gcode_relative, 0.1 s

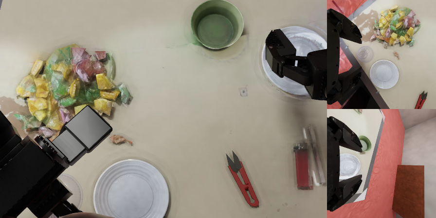R 477 -226 125, 81 12 -58, 14 -99 0, 82. L 219 179 45, -1 1 -100, -72 -69 0, 82. Camera 150 6 887, 24 -1 -97, -2 -100 0

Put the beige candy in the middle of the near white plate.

T2 G91 G1 X11.6 Y-13.6 Z0.4 A-0.5 B-0.1 C-7.0 S42.2
